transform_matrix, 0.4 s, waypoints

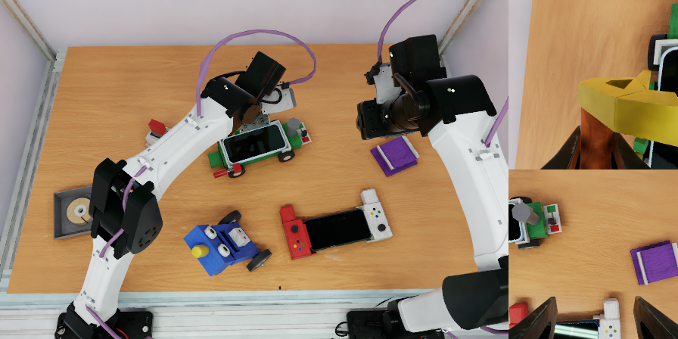R 372 -243 242, 41 7 -91, 16 -99 0, 52. L 480 -5 144, 58 -7 -81, -79 -27 -55, 19. Camera 0 -3 863, 40 -1 -92, -1 -100 1
right matrix: 0.897 0.164 0.411 0.372 0.147 -0.986 0.072 -0.243 0.417 -0.004 -0.909 0.242; gripper: 0.052
left matrix: 0.177 -0.795 0.580 0.480 -0.961 -0.266 -0.071 -0.005 0.211 -0.545 -0.811 0.144; gripper: 0.019

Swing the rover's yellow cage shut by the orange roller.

right matrix: 0.897 0.164 0.410 0.372 0.147 -0.986 0.072 -0.243 0.417 -0.004 -0.909 0.242
left matrix: 0.188 -0.777 0.601 0.426 -0.960 -0.275 -0.055 -0.025 0.208 -0.566 -0.798 0.133; gripper: 0.003
